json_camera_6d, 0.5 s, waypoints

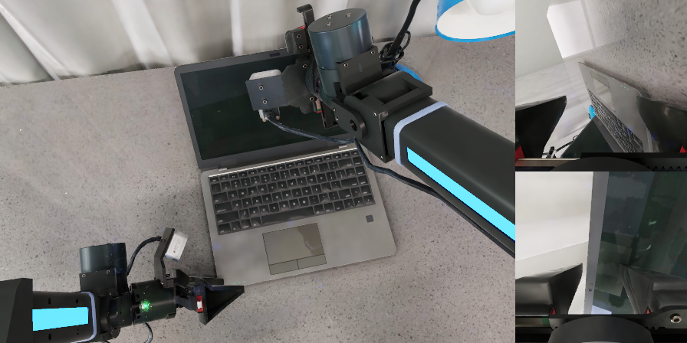R 62 -170 650, -27 -45 85, 25 83 51, 46. L -49 180 676, 90 -6 43, -43 10 90, 82. Camera 752, 0 -29 -96
{"right": {"position": [0.062, -0.170, 0.650], "rotation": [0.931, -0.347, 0.114, 0.245, 0.825, 0.509], "gripper": 0.046}, "left": {"position": [-0.049, 0.180, 0.676], "rotation": [0.097, 0.993, -0.061, -0.427, 0.097, 0.899], "gripper": 0.082}}

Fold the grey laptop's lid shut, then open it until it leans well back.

{"right": {"position": [0.062, -0.187, 0.660], "rotation": [0.935, -0.342, 0.100, 0.234, 0.801, 0.551], "gripper": 0.045}, "left": {"position": [-0.057, 0.188, 0.693], "rotation": [0.082, 0.994, -0.073, -0.520, 0.105, 0.848], "gripper": 0.084}}
